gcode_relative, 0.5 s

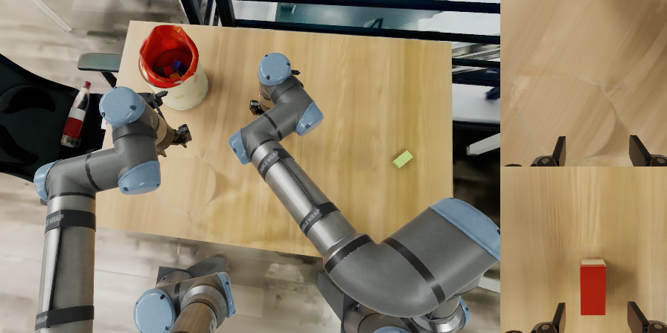R 609 62 94, -1 0 -100, 0 -100 0, 60. L 441 325 220, -1 0 -100, 51 -86 0, 61. Camera 266 29 1027, 18 9 -98, 13 -99 -7

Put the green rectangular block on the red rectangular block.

T1 G91 G1 X16.5 Y-144.9 Z-7.0 A-0.4 B-0.1 C-13.3 S60.4
T2 G91 G1 X0.0 Y0.0 Z0.0 A0.0 B0.0 C0.0 S60.1
